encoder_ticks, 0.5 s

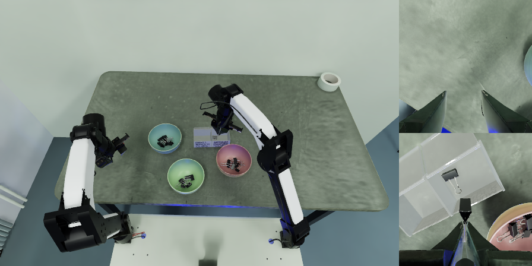R joints 32 134 134 -85 -4 59, 396 -45 111, -1 8 -100, -46 -89 -7, 2. L joints 13 69 64 -69 4 -29, 238 345 163, 24 0 -97, 65 -74 16, 35. Camera -162 34 922, 56 0 -83, 2 -100 1
2416,3577,3573,1079,2003,2719,2,2199,2835,2775,1258,2090,1718,35

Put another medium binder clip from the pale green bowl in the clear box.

2361,3658,3614,1105,1995,2822,0,2199,2835,2775,1258,2090,1718,34
